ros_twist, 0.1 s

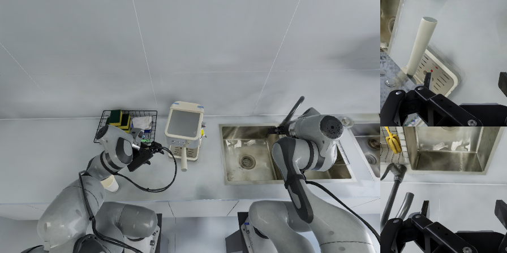R 349 -364 395, 50 0 -87, -2 100 -1, 88. L 305 219 219, 5 -49 -87, -38 79 -47, 88. Camera -135 48 1194, 54 0 -84, -2 -100 -1

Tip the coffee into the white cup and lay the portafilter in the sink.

right_twist: {linear: {x: 0.000, y: 0.000, z: 0.000}, angular: {x: 0.00, y: 0.00, z: 0.00}}
right_gripper: {position: 0.088}
left_twist: {linear: {x: 0.005, y: -0.144, z: -0.034}, angular: {x: 0.49, y: -0.11, z: -0.50}}
left_gripper: {position: 0.088}
